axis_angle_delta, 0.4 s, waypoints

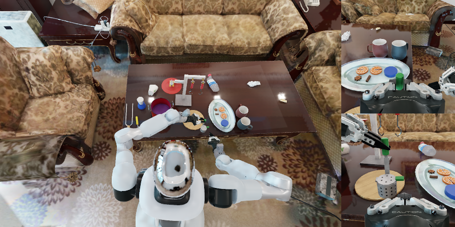R 477 -281 96, 89 16 -42, 18 -98 0, 0. L 536 -228 182, 18 -85 -50, -98 -20 -1, 16. Camera -91 8 1405, 48 2 -87, 6 -100 1

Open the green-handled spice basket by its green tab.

right position: -0.1 0.0 -0.1; rotation: -0.70 -0.61 -0.38 0.1
left position: 0.4 -0.6 -0.6; rotation: 0.31 0.02 -0.95 1.5; gripper: 0.0
